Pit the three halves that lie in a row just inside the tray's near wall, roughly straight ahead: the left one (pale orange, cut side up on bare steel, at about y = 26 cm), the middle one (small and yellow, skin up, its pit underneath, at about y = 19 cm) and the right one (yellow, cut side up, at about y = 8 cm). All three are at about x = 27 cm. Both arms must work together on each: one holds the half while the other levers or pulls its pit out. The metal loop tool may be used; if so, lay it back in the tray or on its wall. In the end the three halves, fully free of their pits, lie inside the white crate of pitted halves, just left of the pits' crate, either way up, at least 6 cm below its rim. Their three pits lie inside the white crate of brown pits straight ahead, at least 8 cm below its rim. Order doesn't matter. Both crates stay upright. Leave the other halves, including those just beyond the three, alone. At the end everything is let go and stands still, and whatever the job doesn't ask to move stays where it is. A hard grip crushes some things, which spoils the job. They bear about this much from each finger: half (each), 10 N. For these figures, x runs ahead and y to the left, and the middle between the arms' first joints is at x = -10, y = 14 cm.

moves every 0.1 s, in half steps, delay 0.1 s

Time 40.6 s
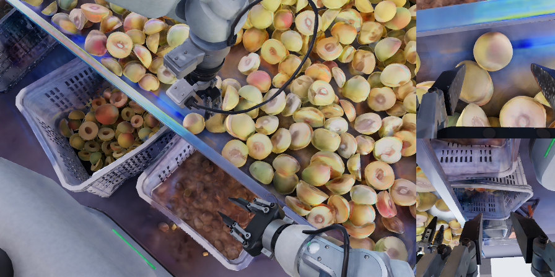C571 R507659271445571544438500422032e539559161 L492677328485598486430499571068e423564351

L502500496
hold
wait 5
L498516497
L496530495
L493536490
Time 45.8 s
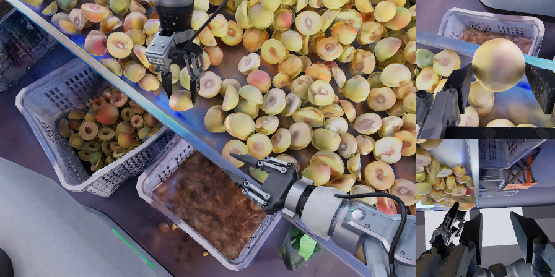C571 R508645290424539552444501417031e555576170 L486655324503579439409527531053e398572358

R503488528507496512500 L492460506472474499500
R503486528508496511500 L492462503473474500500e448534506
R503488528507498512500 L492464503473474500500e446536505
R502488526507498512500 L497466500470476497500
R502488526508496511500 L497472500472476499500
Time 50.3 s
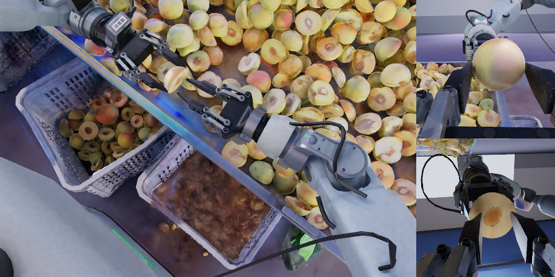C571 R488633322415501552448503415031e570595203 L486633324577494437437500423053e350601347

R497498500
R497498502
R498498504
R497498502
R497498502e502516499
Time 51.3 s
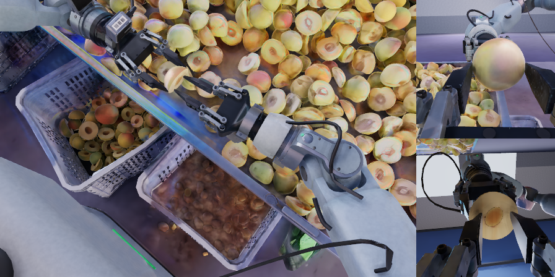C571 R487633323415501553447503415031e570598202 L486633324577493437437500422053e350601347

R500500500
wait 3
R498498501500500500495
R497498500500500500495
R497498500500500500492
R494498499500500500494
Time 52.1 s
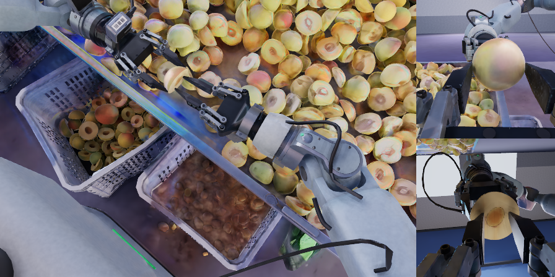C571 R487633324415501553447503415027e570598202 L486633324577494437437500423053e350601347

R496500498
R496500498
R496500498
R496498498e500512493
R497498500498508501500e499514478
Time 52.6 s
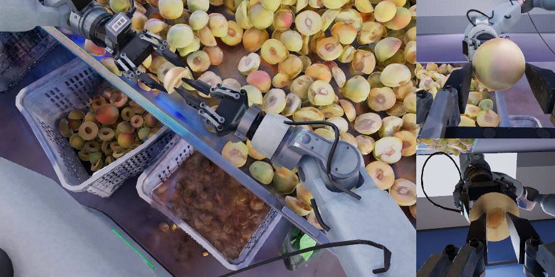C571 R486633323415501553447503415022e570599201 L486633323577493437437500423053e350601347

R497498502497518502500
R497498502497520502500
R496498501497520502500
R496500501498512501495
R494500499498502501495
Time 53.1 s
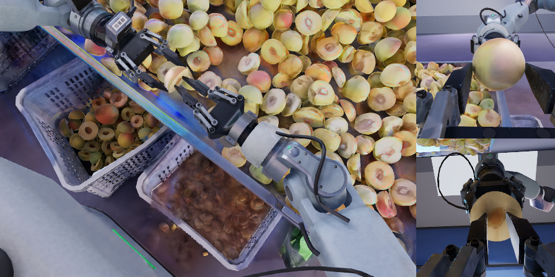C571 R486632325424501565435501424021e570600195 L486633324577494437437500422053e350601347

R497500500500500500492
R499500498500500500492
R499500498500500500495
R500500500500500500495
R500500500500500500506
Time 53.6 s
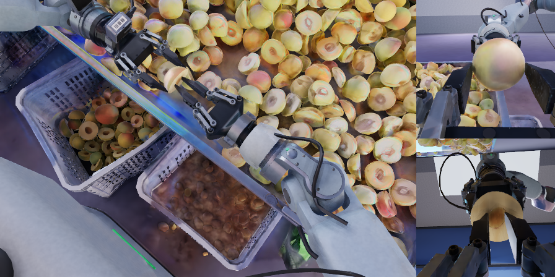C571 R486632325424501565435501424018e569600194 L486633324577494437437500423053e350601347

hold
hold
R503500498
R506502495
R513502490
R518502487
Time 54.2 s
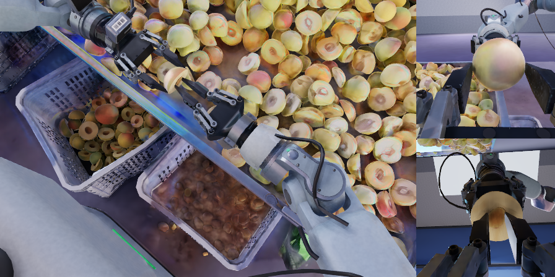C571 R486632324424501565435501424018e569600193 L486633323577493437437500423053e350602347

R527502480
R535502477
R532506476494502492500 L472508513506500508500
R528510477487500482500 L446514525513500518500
R519504476486498481500 L437512532516498518500
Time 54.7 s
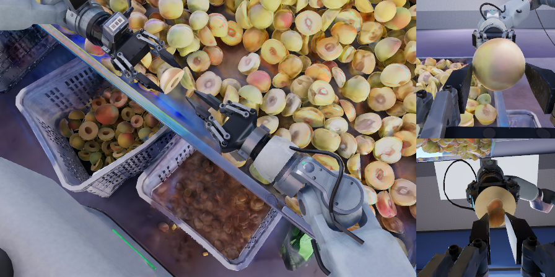C571 R492634318424506565435500424018e567600186 L482635325577499436436499423053e347602345

R518504477487500482500 L437512526517498517500
R518504474486500481500 L435518520517500517500
R517504475486498481500 L442516516516500515500
R512506476489498481500 L444524512515500517500
R508514474486500481500 L441532504516500518500
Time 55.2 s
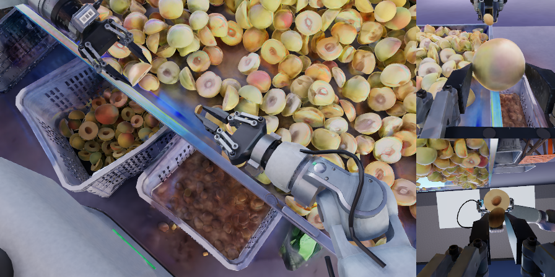C571 R496637311426528561436500423018e564597178 L466641330576522438437499423053e334606333

R505516476487500482500 L442532503515500517500
R497522475489498481500 L444532499515500517500
R493530473486500481500 L444538499516500518500
R490530473487500482500 L445538496516500518500
R486536471487500482500 L444538494516500518500
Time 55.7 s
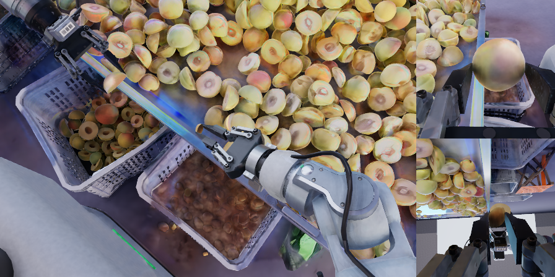C571 R495644304432548555437500423018e563596174 L451652331570543443437499422053e327611322

R483542470486500481500 L444538494515502517500
R480542470486500481500 L444538494515502517500
R479544468486498481500 L445544496516500518500
R479546468484498482500 L448546496516500518500e483488463
R480544470484500482500 L450546497513500518500e485480469
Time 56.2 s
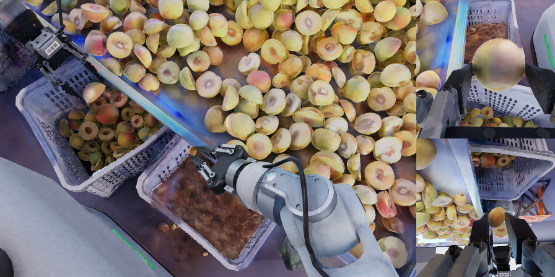C571 R491656296442566548437500423018e563594176 L437663331561562451437500422053e322614312

R481546471486500481500 L454552502514500519500
R481550471486498481500 L460560503514500519500
R484548472485498483500 L466556501512500516500
R489552478487498485500e508458548 L472560503511500514500
R495560484487500485500e508450561 L476566508511500514500e500470507
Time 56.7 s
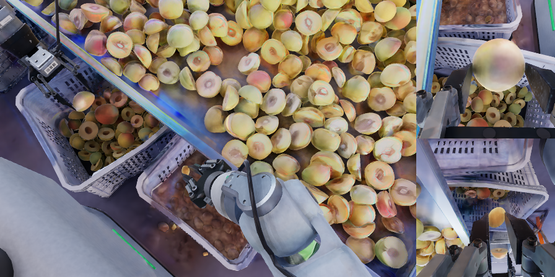C571 R488668290454580538437501422018e565589184 L426677333550577460437500422053e320611307

R500564483485500483500 L478570507512502516500e502468513
R504566485487500485500 L476570505510502517500
R504570489487500485500e503462585 L479568505509502516500
R506572491487500485500e497454597 L478570507510500517500
R509544496493500490500 L487542500506500511500
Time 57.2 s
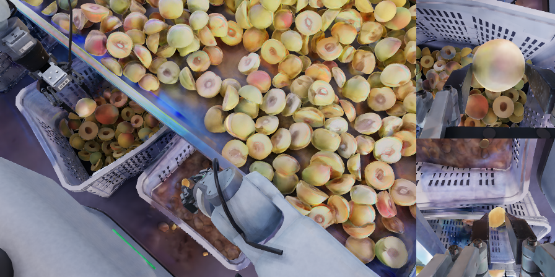C571 R487685286466590528437500422018e567580203 L420695337538587470437501422053e321607310

R510544497493500490500 L490542497503502508500
R512560499490500487500e488472591 L486560508508502511500
R509572496488500487500e480468614 L480572507508500514500
R515574497489500486500 L484572505506500511500
R513574498490502487500 L485574503504500509500
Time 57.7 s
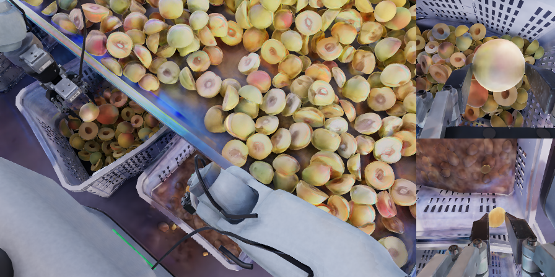C571 R489699285475595521438501422018e564574224 L418709339530592476437501423053e323605316

R509574496489502488500e473504602 L485576503503500508500
R507574500491500492500e466500599 L490576503
R512574503494500492500 L490576503e525508541
R511576502495502494500 L491576504e529508543
R506546501e481514549 L492546503
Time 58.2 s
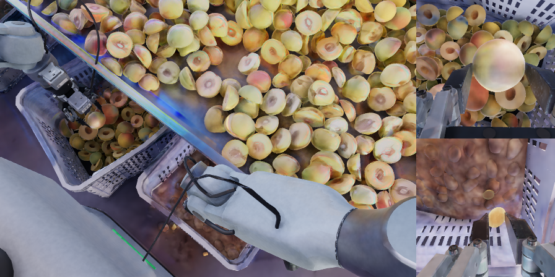C571 R491717285483598514437501422018e559578245 L416727341527594478437500423053e329605326

R504546502e480512544 L494546502
R510560507 L499560506
R508568504 L491570502
R504546502 L488548501
R504538505 L490540500
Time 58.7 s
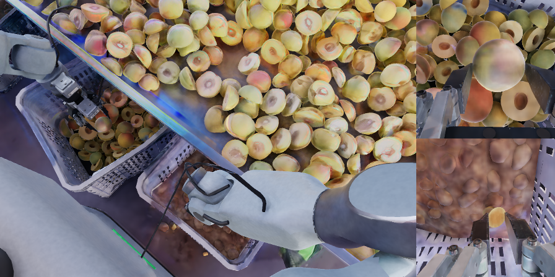C571 R491731285484598513437500422018e557587255 L417741343527594478437501423053e337606336

R505536506 L496538501
R504536505 L492536499
R504530505 L492530499e531494529
R504524505 L494524499e530492527
R504518505e508524494 L492518503
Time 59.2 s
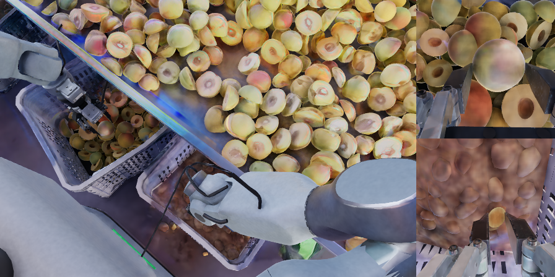C571 R491738285484598513437500422018e556593258 L416749343527594478437500422053e344606343

R504516505e508524491 L495516504
R502514506 L498514501
R503514508 L496516498
R505514506 L496516498
R502512506 L494512499
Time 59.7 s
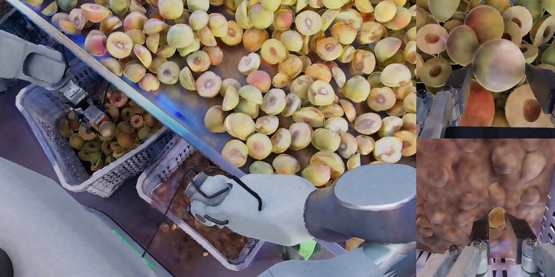C571 R491742285484598513437500422018e557598258 L416752344527594478437500423053e348606346

R504506505 L496506498e516492511
R504502505 Le512492509
R504502505
R504502505
R504502505
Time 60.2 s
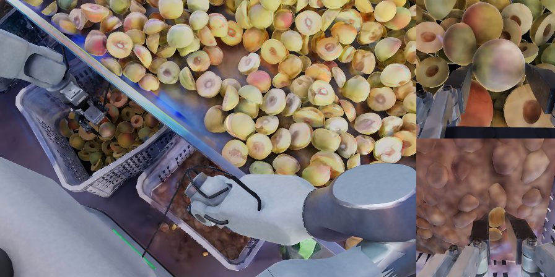C571 R491743285484598513437500422018e557599258 L416754344527594478437500423053e350606348

hold
hold
hold
hold
R500504500 L500504500
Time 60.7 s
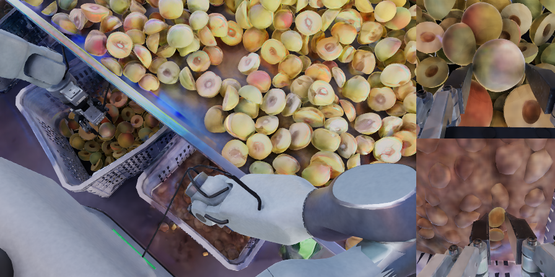C571 R492743285484598513437501422018e557599258 L416754344527594478437500423053e351606348

R500510500 L500510500
R500514500 L500514500
R500512500 L499514498
R500510500 L499514498
R500510500e505516494 L499514498e527498517
R500508500e506514491 L500514500e531496519
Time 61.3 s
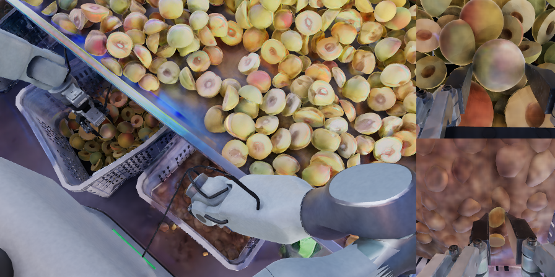C571 R492746285484598513437501422018e557601258 L416757343527594478437500423053e353607350

L497514500
R500500500 L500500500
L500500500
hold
hold
